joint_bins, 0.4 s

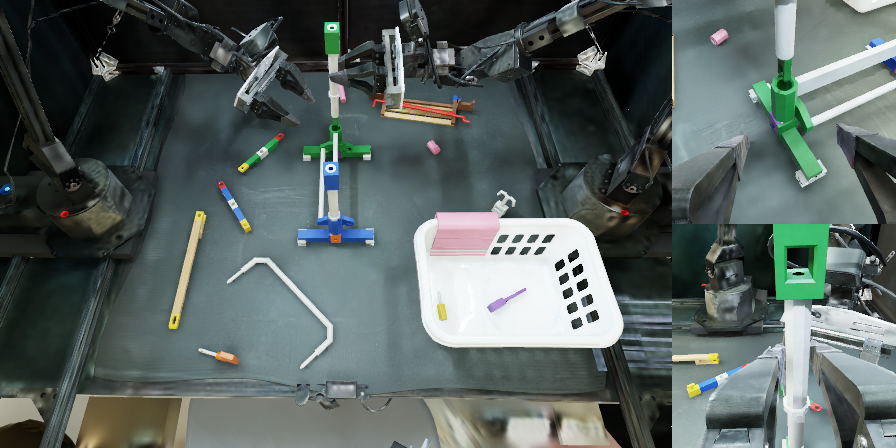R joints -32 8 39 -39 -56 24, 153 13 218, -1 100 0, 100 1 1, 14. L joints 52 17 32 96 -64 -47, 181 80 104, -39 -83 -40, -91 41 3, 59. Camera -399 -5 674, 50 2 -87, 1 -100 -2

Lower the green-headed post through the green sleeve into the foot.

128 134 129 131 122 123 0 128 128 128 128 128 128 254
